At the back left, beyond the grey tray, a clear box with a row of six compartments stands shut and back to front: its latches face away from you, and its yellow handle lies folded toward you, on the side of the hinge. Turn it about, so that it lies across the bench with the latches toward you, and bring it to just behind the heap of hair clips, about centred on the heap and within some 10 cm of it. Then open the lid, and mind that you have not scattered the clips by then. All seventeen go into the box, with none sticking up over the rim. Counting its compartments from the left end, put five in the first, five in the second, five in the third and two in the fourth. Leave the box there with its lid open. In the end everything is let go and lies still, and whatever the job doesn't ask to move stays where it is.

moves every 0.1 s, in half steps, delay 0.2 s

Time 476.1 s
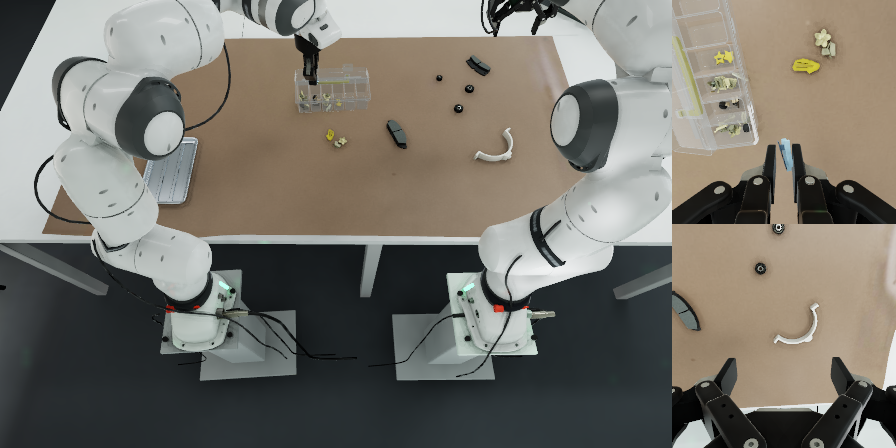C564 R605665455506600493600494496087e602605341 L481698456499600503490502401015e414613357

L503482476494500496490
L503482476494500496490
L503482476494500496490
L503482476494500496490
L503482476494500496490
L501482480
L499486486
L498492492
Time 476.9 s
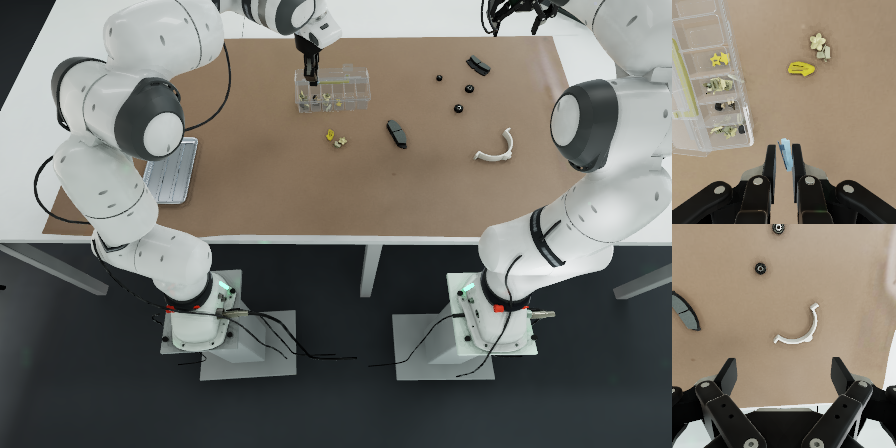C564 R605665455506600493600494496087e602605341 L481697455499600501491501400015e414613356

hold
L498504500
L498506500
L500506500
L500506500
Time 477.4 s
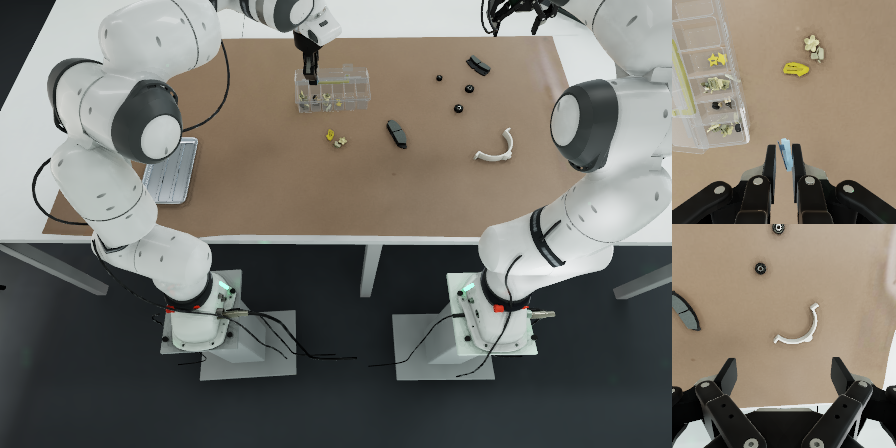C564 R605665455506600493600494496087e602605341 L481695453500600500492500400015e414613355

L500506500
L500506500
L500506500
L500506500
L500506500
L498516512500518500490
L497526524500534500490
L497536536500546500490
L502542546500550500490
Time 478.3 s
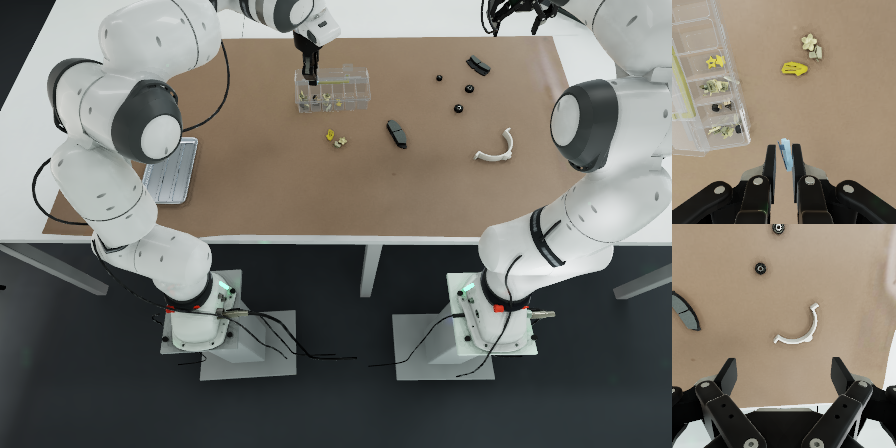C564 R605665455506600493600494496087e602605341 L481696453500600500486500401015e414613355

L504546554502552498490
L506546562502552498490
L504542566504554500490
L505540568504554500490
L505538570504554500490
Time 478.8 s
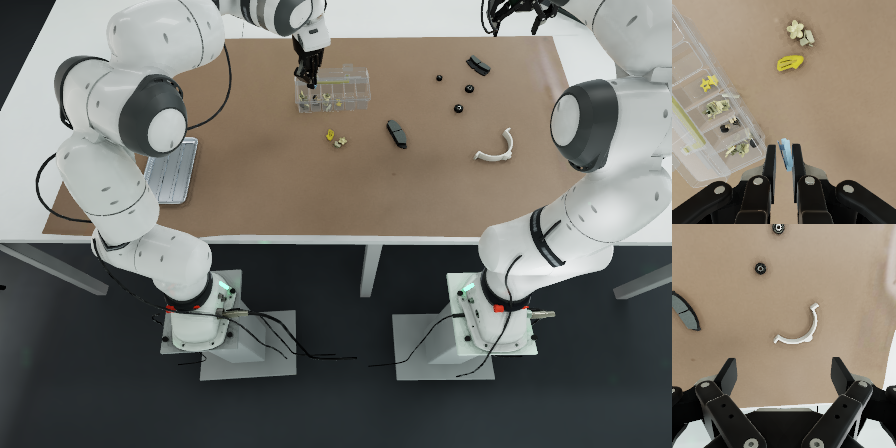C564 R605665455506600493600494496087e602605341 L480702457500600498454498411015e414614359

L505538570506556502490
L505540572506556502490
L507540570506556500490
L507540570504554500490
L505540570504554500490
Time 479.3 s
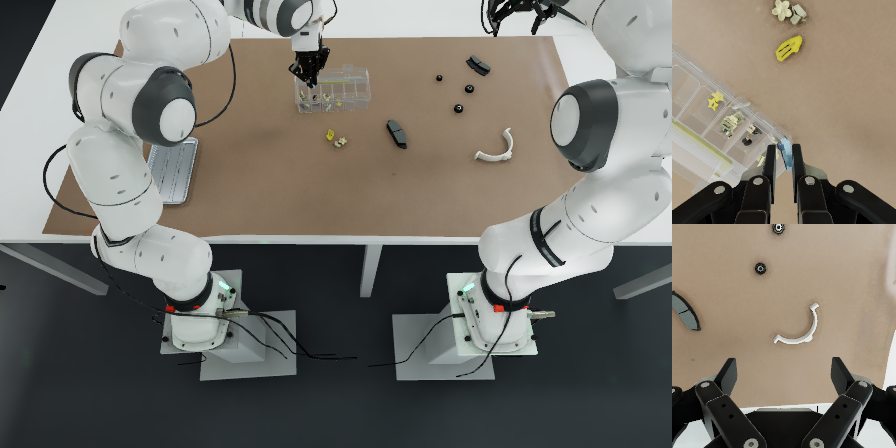C564 R605665455506600493600494496087e602605341 L479708464500600498426499433015e416618366

L505540570506554500490
L505540570506556500490
L507540568506556500490
L507540568504556500490
L506542566504550498490
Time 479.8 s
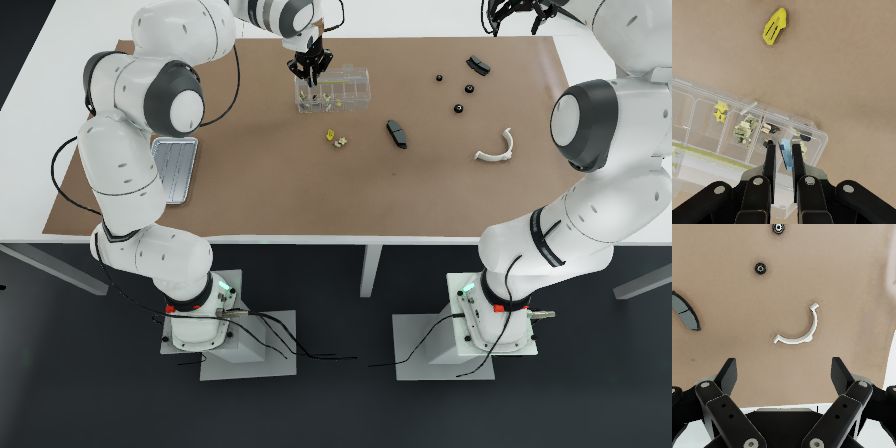C564 R605665455506600493600494496087e602605341 L479715471500600498407499464015e416623373

L506544564504546498490
L504548558504530498490
L504546552506518498490
L506540546506508498490
L505528538506504500490
